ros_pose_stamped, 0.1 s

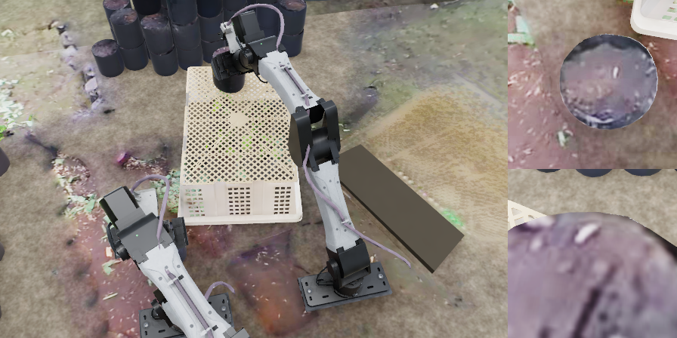R 611 -34 239, 66 24 -71, 29 -95 -6, 73. L 146 227 209, 47 2 -88, 2 -100 -1, 94. Camera -304 95 1084, 55 -12 -83, -21 -98 0
right_pose: {position: {x: 0.6106, y: -0.0341, z: 0.2385}, orientation: {x: -0.916, y: -0.127, z: -0.373, w: 0.082}}
right_gripper: {position: 0.0731}
left_pose: {position: {x: 0.1462, y: 0.2269, z: 0.2093}, orientation: {x: -0.970, y: -0.007, z: -0.244, w: 0.009}}
left_gripper: {position: 0.0939}

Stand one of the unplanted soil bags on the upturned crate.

right_pose: {position: {x: 0.6272, y: -0.0508, z: 0.2330}, orientation: {x: -0.916, y: -0.102, z: -0.386, w: 0.043}}
right_gripper: {position: 0.0663}
left_pose: {position: {x: 0.1461, y: 0.2212, z: 0.2043}, orientation: {x: -0.970, y: 0.003, z: -0.242, w: -0.002}}
left_gripper: {position: 0.0937}
